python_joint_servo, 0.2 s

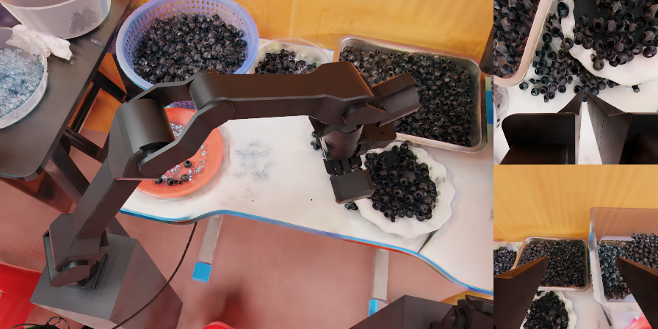R joints 0 68 75 -44 1 -1, 349 -309 298, 79 -2 -61, -1 -100 2, 86. L joints -58 127 105 -57 -7 10, 270 -88 56, 20 -11 -97, -91 -40 -14, 4. Camera -123 -3 712, 47 10 -88, 21 -98 0
right.servo_j([-0.003, 1.195, 1.301, -0.761, 0.014, -0.016])
right.gripper.move(0.086)
left.servo_j([-1.007, 2.214, 1.835, -0.988, -0.114, 0.169])
left.gripper.move(0.004)

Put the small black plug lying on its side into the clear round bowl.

left.servo_j([-0.823, 2.196, 1.822, -0.869, -0.044, 0.404])
left.gripper.move(0.000)
